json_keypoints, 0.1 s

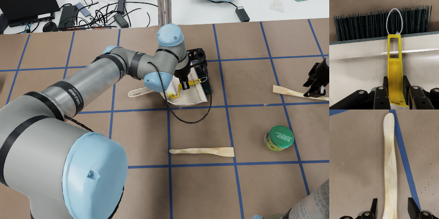R 592 -564 47, 0 0 -100, -96 27 0, 45. L 645 -75 42, 4 -16 -99, -98 -17 -1, 22. Camera 178 -17 824, 41 4 -91, -2 -100 -5
{"right": {"points": [592.1, -564.3, 167.3, 623.4, -572.8, 47.2, 560.6, -555.4, 47.3]}, "left": {"points": [640.5, -55.3, 160.7, 624.7, -78.1, 42.1, 665.8, -70.9, 42.6]}}

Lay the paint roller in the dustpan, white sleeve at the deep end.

{"right": {"points": [592.1, -564.2, 167.1, 623.0, -572.7, 47.1, 560.8, -555.3, 47.2]}, "left": {"points": [640.5, -55.6, 165.6, 613.1, -80.4, 46.8, 677.3, -69.1, 47.6]}}
